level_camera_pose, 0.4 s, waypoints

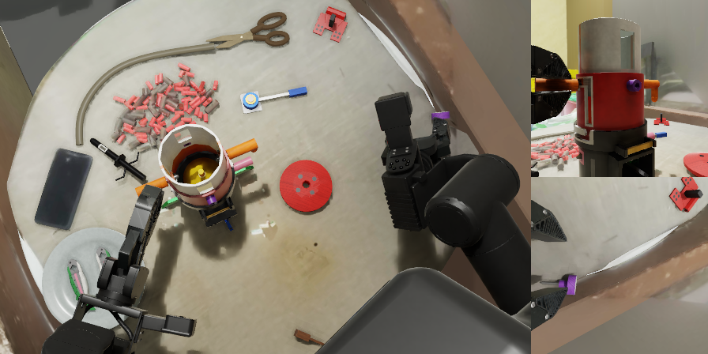R 276 937 297, 29 73 62, 90 -42 8, 55. L -174 849 160, 29 2 96, -2 100 -1, 16. Camera 1005, 0 98 22, 100 0 0
R569734324529573562590458508055 L456712290529502596498600499016

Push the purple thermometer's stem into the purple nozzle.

R578736328529582550594467500057 L456712290528502596498600499000
